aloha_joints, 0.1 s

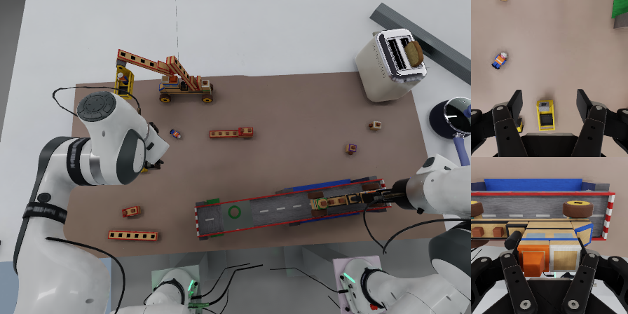R joints 29 -37 -8 -134 -5 98 20, 337 -282 283, 2 1 -100, 9 -100 -1, 64. L joints -3 -8 -4 -115 -1 107 82, 517 379 226, 0 0 -100, -100 -7 0, 68. Camera 324 140 934, 23 -2 -97, -5 -100 1
[-0.061, -0.135, -0.067, -2.010, -0.011, 1.866, 1.440, 0.77, 0.508, -0.647, -0.135, -2.331, -0.086, 1.703, 0.346, 0.73]

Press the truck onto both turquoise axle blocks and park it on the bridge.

[-0.061, -0.135, -0.067, -2.010, -0.011, 1.866, 1.440, 0.78, 0.508, -0.635, -0.134, -2.324, -0.087, 1.703, 0.349, 0.27]
